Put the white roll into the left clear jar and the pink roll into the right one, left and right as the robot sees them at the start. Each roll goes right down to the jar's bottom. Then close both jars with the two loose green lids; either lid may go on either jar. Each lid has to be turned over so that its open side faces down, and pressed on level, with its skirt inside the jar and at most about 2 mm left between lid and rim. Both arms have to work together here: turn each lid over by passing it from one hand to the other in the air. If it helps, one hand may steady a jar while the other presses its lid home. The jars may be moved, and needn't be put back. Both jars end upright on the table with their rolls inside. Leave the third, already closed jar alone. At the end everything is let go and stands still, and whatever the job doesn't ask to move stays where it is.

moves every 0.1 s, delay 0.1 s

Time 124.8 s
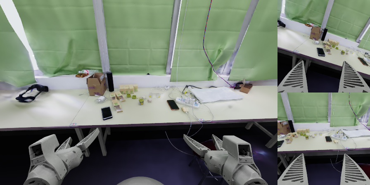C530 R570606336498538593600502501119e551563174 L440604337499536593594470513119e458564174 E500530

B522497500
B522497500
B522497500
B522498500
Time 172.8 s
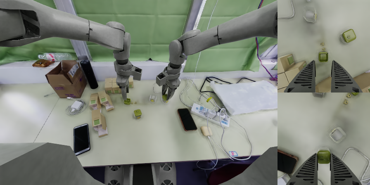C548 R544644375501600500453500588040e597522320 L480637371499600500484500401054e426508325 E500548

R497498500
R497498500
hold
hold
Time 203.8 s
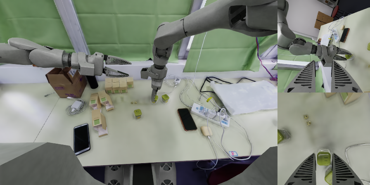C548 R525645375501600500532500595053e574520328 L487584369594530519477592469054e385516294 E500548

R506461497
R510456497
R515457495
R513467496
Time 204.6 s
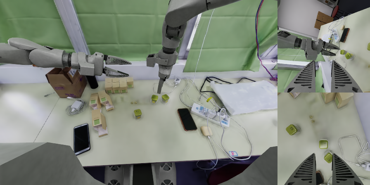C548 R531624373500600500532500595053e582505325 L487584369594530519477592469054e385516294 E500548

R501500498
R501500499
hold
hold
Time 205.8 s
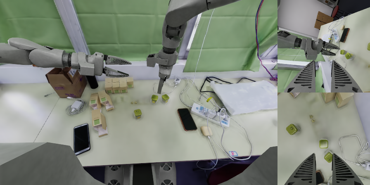C548 R532624373501600500533500595053e582505325 L487584369594530519477592469054e385516294 E500548

done
